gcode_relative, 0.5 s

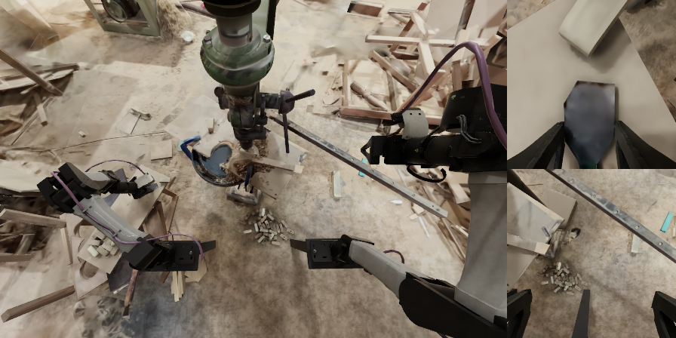R 271 -352 300, 45 1 -89, -1 -100 -1, 90. L 304 569 -215, 21 -30 -93, -80 -60 1, 37. Camera 64 3 720, 35 -1 -94, -1 -100 1

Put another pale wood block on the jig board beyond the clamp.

T2 G91 G1 X2.6 Y1.2 Z31.4 A-0.2 B0.2 C8.7 S54.0
